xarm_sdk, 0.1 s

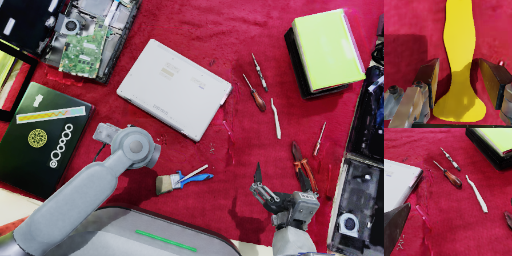R 299 -214 234, 81 11 -58, 14 -99 0, 101. L 254 241 12, 5 37 -93, 99 -12 0, 42. Camera 271 2 758, 11 3 -99, 28 -96 0
right.set_servo_cartesian([299.2, -214.4, 233.6, 179.9, -54.8, 8.1])
right.set_gripper_position(850)
left.set_servo_cartesian([254.4, 241.0, 12.2, 179.9, -22.0, 83.2])
left.set_gripper_position(350)

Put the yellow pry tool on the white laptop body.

left.set_servo_cartesian([254.3, 241.3, 13.8, 179.9, -22.1, 83.1])
left.set_gripper_position(0)
